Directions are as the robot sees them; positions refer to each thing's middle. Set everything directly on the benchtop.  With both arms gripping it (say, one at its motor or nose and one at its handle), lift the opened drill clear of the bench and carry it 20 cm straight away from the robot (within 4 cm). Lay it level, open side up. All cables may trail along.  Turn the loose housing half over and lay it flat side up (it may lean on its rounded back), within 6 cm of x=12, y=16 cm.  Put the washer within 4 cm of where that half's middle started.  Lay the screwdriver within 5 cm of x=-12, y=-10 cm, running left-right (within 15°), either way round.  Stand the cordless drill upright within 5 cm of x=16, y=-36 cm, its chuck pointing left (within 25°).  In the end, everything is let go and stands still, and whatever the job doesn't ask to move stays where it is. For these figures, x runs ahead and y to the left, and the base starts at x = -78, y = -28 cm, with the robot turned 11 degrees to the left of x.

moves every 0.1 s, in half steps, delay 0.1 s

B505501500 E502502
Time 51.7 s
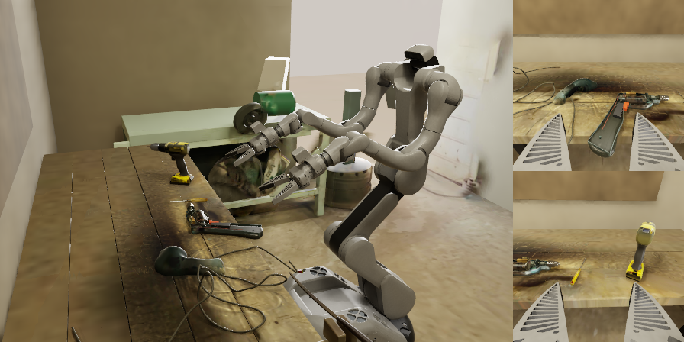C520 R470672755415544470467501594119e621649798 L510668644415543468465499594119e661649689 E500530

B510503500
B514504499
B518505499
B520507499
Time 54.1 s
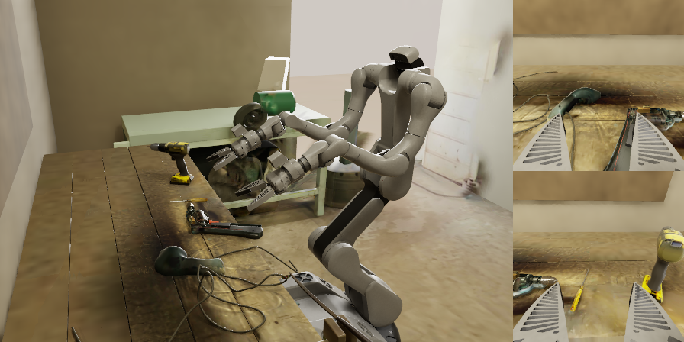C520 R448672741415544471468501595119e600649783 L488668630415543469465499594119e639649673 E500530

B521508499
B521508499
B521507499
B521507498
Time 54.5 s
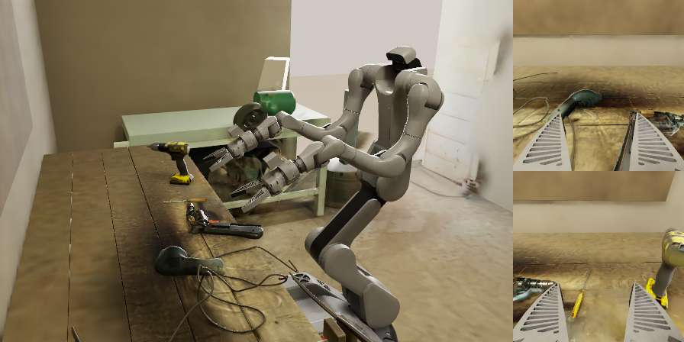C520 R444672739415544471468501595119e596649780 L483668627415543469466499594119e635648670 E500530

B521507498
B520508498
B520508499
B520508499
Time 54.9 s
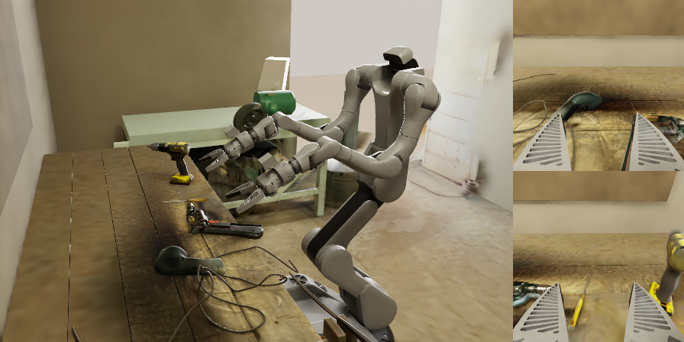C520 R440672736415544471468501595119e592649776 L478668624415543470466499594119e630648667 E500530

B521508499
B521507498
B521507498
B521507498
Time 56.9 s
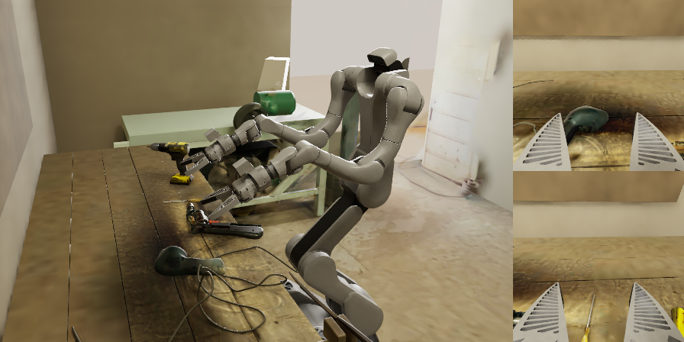C520 R419672723415544472469501595119e572649762 L457668611415543471467499594119e609648652 E500530

B520507498
B520507498
B521507499
B521508499
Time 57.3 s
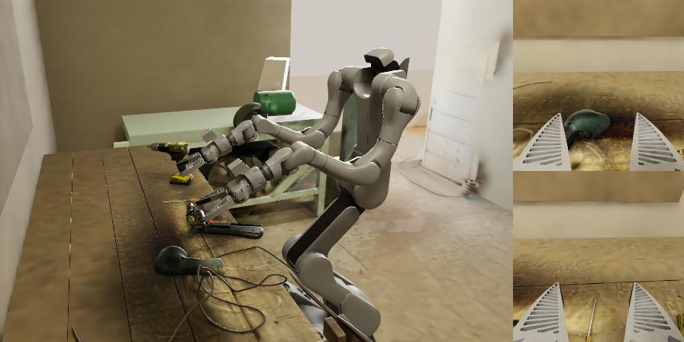C520 R416672722415544473470501595119e569649760 L453668609414543471467499594119e605648650 E500530

B521508499
B521508498
B521508498
B521508498
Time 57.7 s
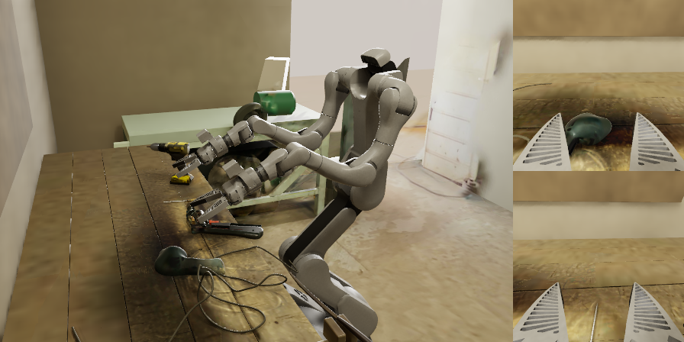C520 R412672719415544473470501595119e565649757 L449668607414543471467499595119e601648647 E500530

B521508499
B521508499
B520507499
B520507498
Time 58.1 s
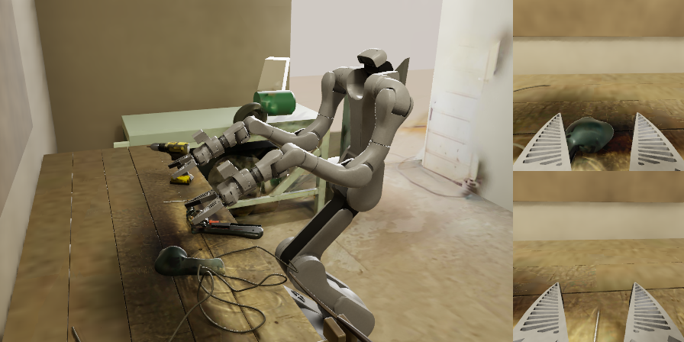C520 R408672716415544473470501595119e561649754 L444668604414543471468499595119e597648644 E500530

B520507498
B520508498
B521508499
B521508499
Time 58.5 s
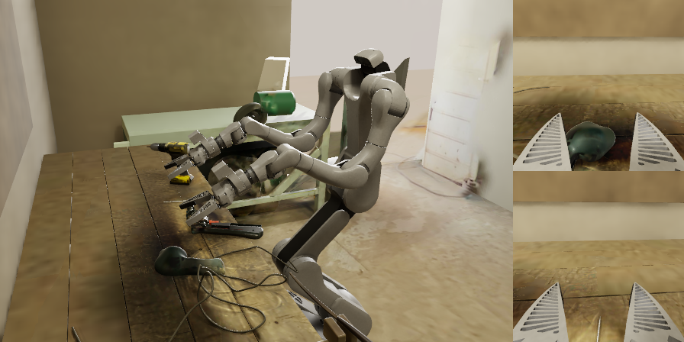C520 R404672714415544473470501596119e557649751 L440668602414543471468499595119e592648641 E500530

B521508499
B521508498
B521508498
B521508498
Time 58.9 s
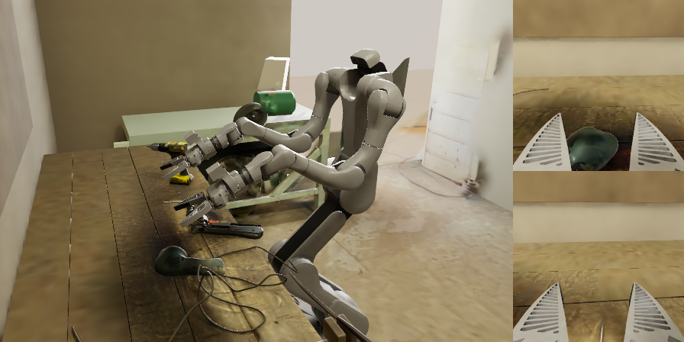C520 R399672711414544473471501596119e552649748 L435668599414543472468499595119e588648638 E500530

B520507498
B520507499
B520507499
B520508499
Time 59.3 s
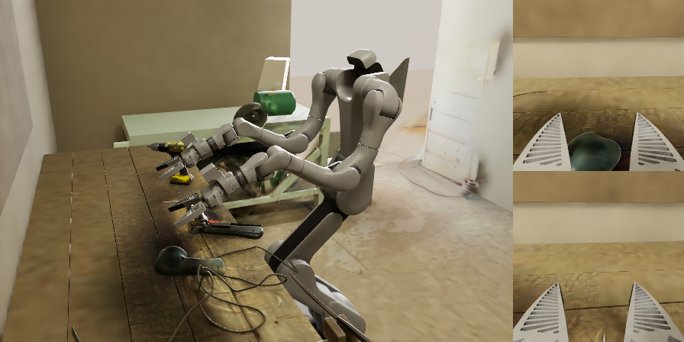C520 R396672709414544474471501596119e549649746 L431668597414543472468499595119e584648635 E500530

B521508498
B521508498
B521508499
B521508499
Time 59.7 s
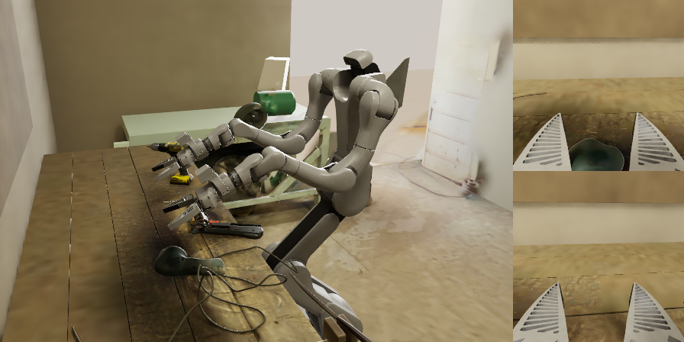C520 R391672707414544474471501596119e544649743 L426668594414543472469499595119e579648632 E500530

B521508499
B521508498
B521507498
B520507498
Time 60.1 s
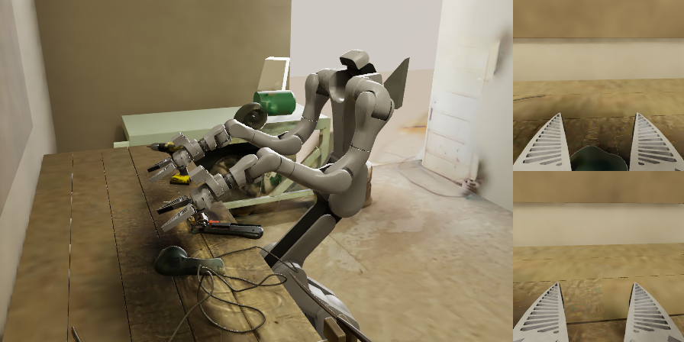C520 R387672704414544474471501596119e540649740 L422668591414543472469499595119e575648629 E500530

B520507499
B520508499
B520508499
B521508498
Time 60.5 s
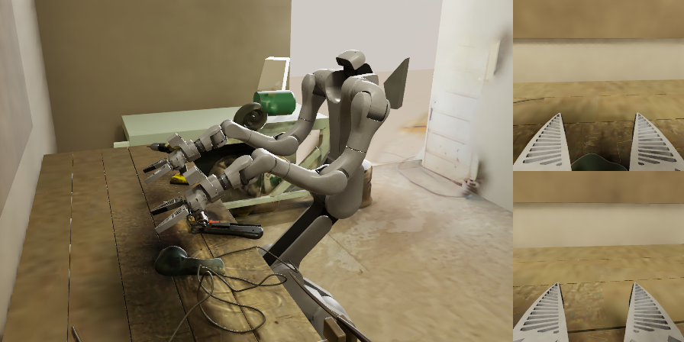C520 R383672702414544474471501596119e536649737 L418668589414543472469499595119e571648626 E500530

B521508498
B521508498
B521508499
B521508499
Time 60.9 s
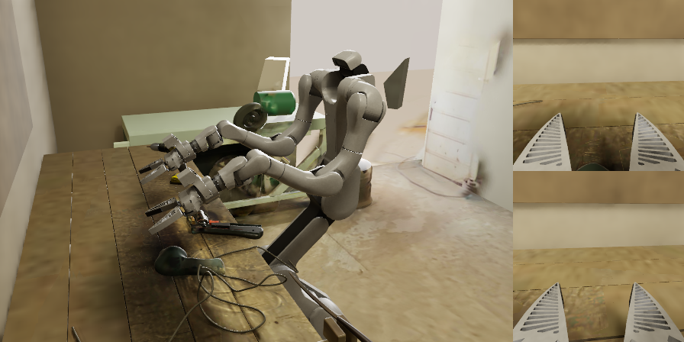C520 R379672700414544474472501596119e533649735 L414668587414543473469499595119e567648624 E500530

B521507498
B520507498
B520507498
B520508499
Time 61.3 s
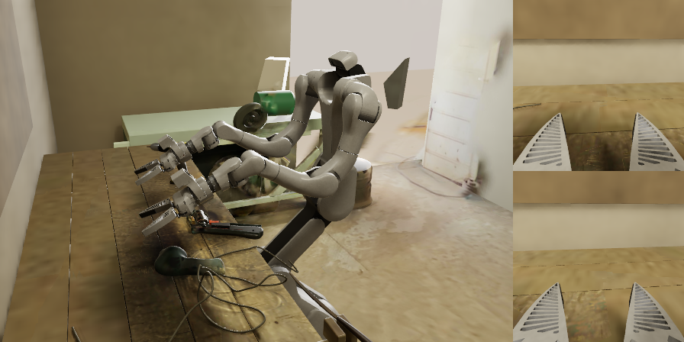C520 R375672697414544475472501596119e529649732 L409668584414543473470499595119e562648621 E500530

B520508499
B521508499
B521508498
B521508498
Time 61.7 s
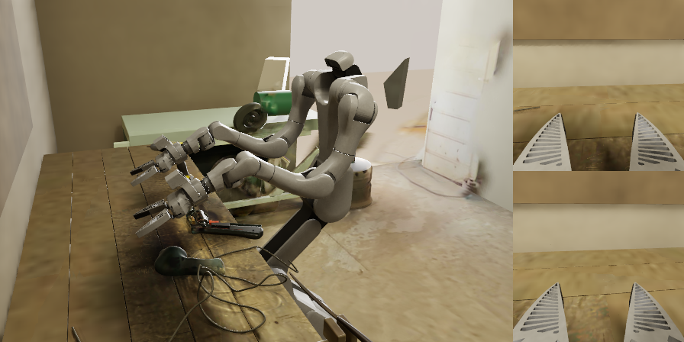C520 R371672695414544475472501596119e525649729 L405668582414543473470499595119e558648618 E500530

B521508498
B521508499
B520507499
B520507499
